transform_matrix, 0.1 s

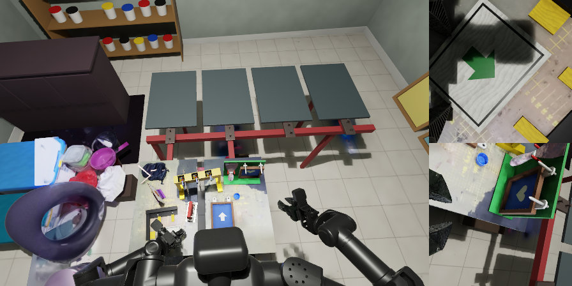R 313 -353 232, 55 17 -82, 29 -96 0, 29. L 157 243 -10, -1 -1 -100, 72 -69 0, 90. Camera 66 -2 1351, 48 0 -88, -4 -100 -2
right matrix: 0.782 0.293 0.550 0.313 0.240 -0.956 0.169 -0.353 0.575 0.000 -0.818 0.232; gripper: 0.029
left matrix: 0.695 0.719 -0.010 0.157 0.719 -0.695 -0.008 0.243 -0.013 -0.002 -1.000 -0.010; gripper: 0.090

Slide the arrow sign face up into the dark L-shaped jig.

right matrix: 0.782 0.294 0.549 0.313 0.241 -0.956 0.169 -0.353 0.575 0.000 -0.818 0.232; gripper: 0.030
left matrix: 0.694 0.720 -0.006 0.164 0.720 -0.694 -0.006 0.249 -0.008 0.000 -1.000 -0.010; gripper: 0.089
